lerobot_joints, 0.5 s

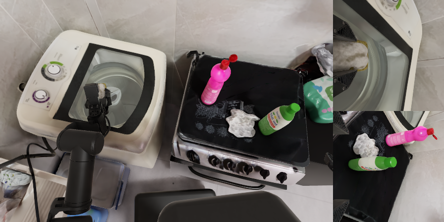R joints 33 -23 -79 -154 -17 74 80, 262 -436 228, 74 31 -60, 38 -92 -1, 108. L joints -5 22 0 -111 28 51 24, 570 370 16, 83 25 -49, 21 -97 -13, 55. Camera 151 60 735, 40 -1 -92, -2 -100 0
{"right_j1.pos": 32.6, "right_j2.pos": -23.2, "right_j3.pos": -78.7, "right_j4.pos": -153.8, "right_j5.pos": -16.9, "right_j6.pos": 73.8, "right_j7.pos": 80.5, "right_grip.pos": 100, "left_j1.pos": -4.9, "left_j2.pos": 22.0, "left_j3.pos": 0.4, "left_j4.pos": -111.3, "left_j5.pos": 28.0, "left_j6.pos": 51.0, "left_j7.pos": 24.4, "left_grip.pos": 51}

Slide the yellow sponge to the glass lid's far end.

{"right_j1.pos": 32.6, "right_j2.pos": -23.2, "right_j3.pos": -78.7, "right_j4.pos": -153.8, "right_j5.pos": -16.9, "right_j6.pos": 73.8, "right_j7.pos": 80.5, "right_grip.pos": 100, "left_j1.pos": -10.5, "left_j2.pos": 21.6, "left_j3.pos": -2.5, "left_j4.pos": -106.1, "left_j5.pos": 26.9, "left_j6.pos": 50.7, "left_j7.pos": 23.4, "left_grip.pos": 41}
